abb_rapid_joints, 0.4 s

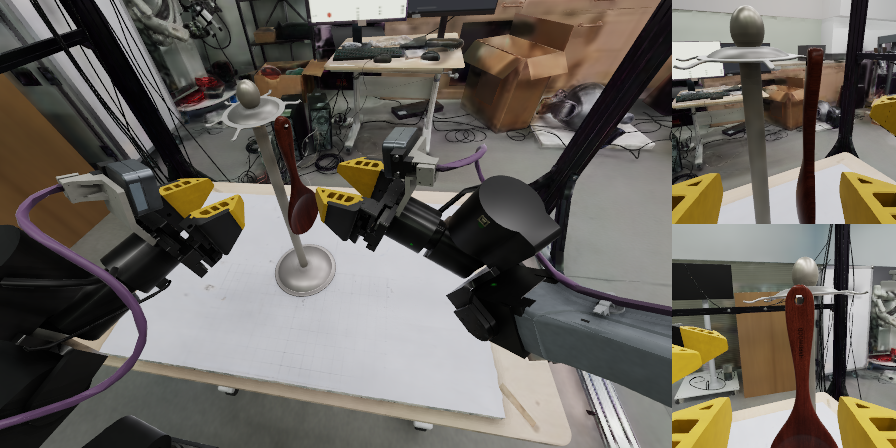R joints 41 96 57 56 -27 10, 318 66 339, 35 90 26, 94 -35 -3, 49. L joints -10 38 31 15 17 -2, 280 210 342, 88 -45 13, -46 -89 0, 54. Camera 54 6 555, 65 16 -74, 16 -98 -8
T_ROB_R: MoveAbsJ [41.3,95.7,57.0,55.6,-26.7,9.5], vmax, fine, tool0;
T_ROB_R: g_MoveTo 49.0;
T_ROB_L: MoveAbsJ [-10.2,38.4,31.4,14.6,16.7,-2.4], vmax, fine, tool0;
T_ROB_L: g_MoveTo 53.9;

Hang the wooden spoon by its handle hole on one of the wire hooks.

T_ROB_R: MoveAbsJ [40.5,93.9,56.3,54.2,-28.2,8.5], vmax, fine, tool0;
T_ROB_R: g_MoveTo 50.0;
T_ROB_L: g_MoveTo 55.3;
